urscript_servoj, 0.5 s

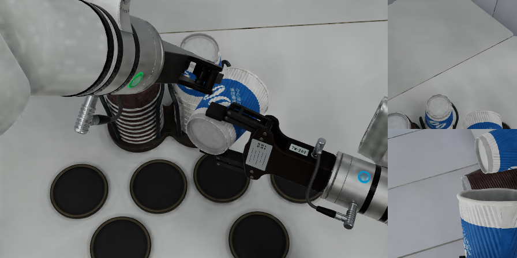R joints 7 119 -96 -74 -66 -57 180, 388 7 248, 48 88 -1, -22 11 -97, 58. L joints -67 -96 84 110 126 110 -213, 404 32 365, 48 -38 -79, -57 -82 5, 17. Camera 110 57 782, 47 -4 -88, -8 -100 0
servoj([0.1179, 2.0709, -1.6676, -1.2855, -1.1500, -0.9863, 3.1416]) # right
rq_move(23) # right
servoj([-1.1627, -1.6765, 1.4744, 1.9187, 2.1972, 1.9212, -3.7130]) # left
rq_move(188) # left

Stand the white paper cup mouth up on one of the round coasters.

servoj([0.1162, 2.1193, -1.6085, -1.2709, -1.2009, -1.0372, 2.0532]) # right
rq_move(34) # right
servoj([-1.1574, -1.6416, 1.5063, 1.9197, 2.1675, 1.8864, -3.7370]) # left
rq_move(191) # left
